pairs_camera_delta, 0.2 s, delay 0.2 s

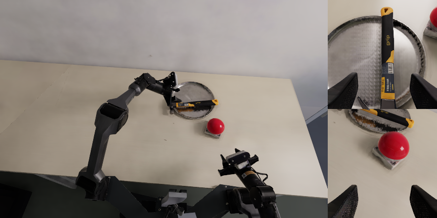R 283 196 834, -18 -39 90, 93 -37 2, 61. L 75 -72 1020, 75 25 62, 9 88 -46, 62. Camera 959, 2 -50 -86

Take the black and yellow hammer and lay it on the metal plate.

R: position x=+0 y=+0 z=+0 rotation rx=-0.1 ry=+0.0 rz=+0.1 grip=+1 | L: position x=-5 y=+4 z=-3 rotation rx=-1.8 ry=-0.5 rz=+0.5 grip=-1
